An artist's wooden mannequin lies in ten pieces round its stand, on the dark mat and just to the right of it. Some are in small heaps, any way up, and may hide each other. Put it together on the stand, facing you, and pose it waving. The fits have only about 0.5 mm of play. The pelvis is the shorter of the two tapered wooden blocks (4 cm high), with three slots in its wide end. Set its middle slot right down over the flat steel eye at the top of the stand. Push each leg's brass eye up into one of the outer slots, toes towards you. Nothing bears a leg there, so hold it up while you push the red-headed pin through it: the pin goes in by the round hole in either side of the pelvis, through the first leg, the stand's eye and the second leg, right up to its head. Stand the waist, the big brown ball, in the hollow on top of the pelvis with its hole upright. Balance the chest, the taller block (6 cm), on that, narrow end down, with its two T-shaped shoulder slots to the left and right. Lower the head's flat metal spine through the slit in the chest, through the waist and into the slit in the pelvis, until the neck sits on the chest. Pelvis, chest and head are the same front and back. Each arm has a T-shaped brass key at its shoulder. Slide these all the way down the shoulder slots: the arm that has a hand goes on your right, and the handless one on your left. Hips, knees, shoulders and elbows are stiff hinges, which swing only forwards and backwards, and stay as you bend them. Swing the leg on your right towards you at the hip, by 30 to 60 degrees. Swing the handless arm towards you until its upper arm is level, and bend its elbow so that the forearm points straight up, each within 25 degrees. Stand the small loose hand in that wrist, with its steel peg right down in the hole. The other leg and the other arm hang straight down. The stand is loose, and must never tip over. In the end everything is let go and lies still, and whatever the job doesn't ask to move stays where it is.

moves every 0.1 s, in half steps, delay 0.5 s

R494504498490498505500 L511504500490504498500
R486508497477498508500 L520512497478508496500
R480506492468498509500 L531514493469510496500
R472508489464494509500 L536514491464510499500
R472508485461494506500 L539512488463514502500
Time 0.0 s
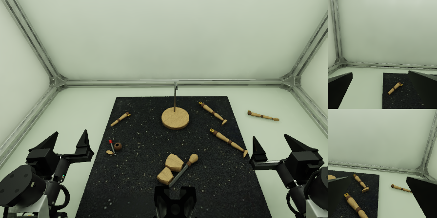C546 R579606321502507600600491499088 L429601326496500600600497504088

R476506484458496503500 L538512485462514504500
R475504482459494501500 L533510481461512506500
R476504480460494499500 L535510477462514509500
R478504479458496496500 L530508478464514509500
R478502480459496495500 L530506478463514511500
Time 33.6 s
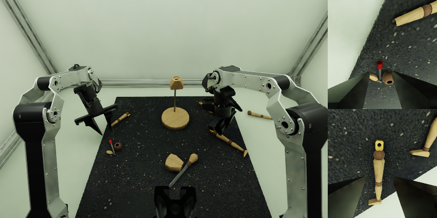C546 R559638349520597487569496572045 L439638351524590464589494545036

hold
hold
hold
hold
R503518497497500501500
R507532494495500502500
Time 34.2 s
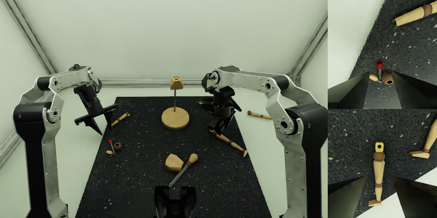C546 R559638349520597487569495572045 L439638351524590464589494545036

R512538492492500503500
R513536490492498503500
R513528494
R511522494
R509520493
R509516493
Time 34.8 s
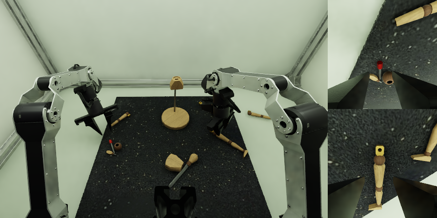C546 R558641349518597486569498573045 L439638351524590464589494545036

R509516495
R509518495
R509518495
R509512495
R506506496
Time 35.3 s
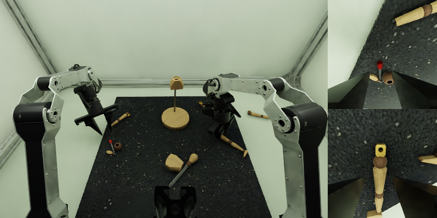C546 R560646348517597485568499573045 L439638351524590464589494545036

R506504496
R506504496
R505504498
R504502500
hold
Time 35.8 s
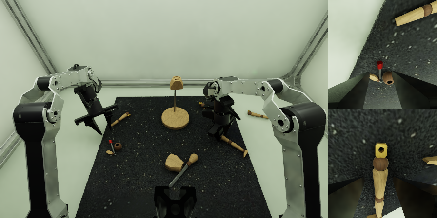C546 R560648348517597485568499573045 L439638351524590464589494545036

hold
hold
hold
R501500498500500500492
R500500500500500500492
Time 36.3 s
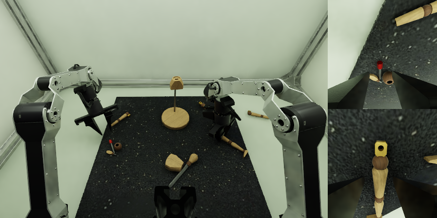C546 R561649348517597484568499573045 L439638351524590464589494545036

R500500500500500500484
R500498500500500500484
R500498500500500500484
R500498500500500500485
R500498500500500500487
R500500500500500500488
R500500500500500500492
R500500500500500500492
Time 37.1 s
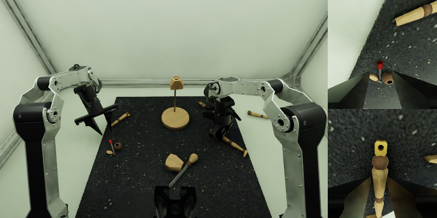C546 R561649348517597484568500573021 L439638351524590464589494545036

R500500500500500500492
hold
hold
hold
L505516493497500503500
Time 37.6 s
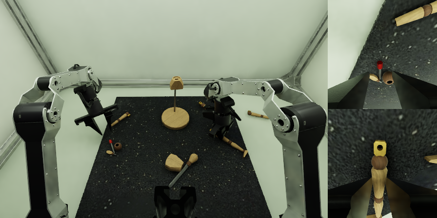C546 R561649348517597484568500573019 L439638351524590464589494545036

L509530488494500504500
L511536487494500504500
L509532488494500504500
L506524490494500504500
L504514495
L503512497
L503512497
L504510495
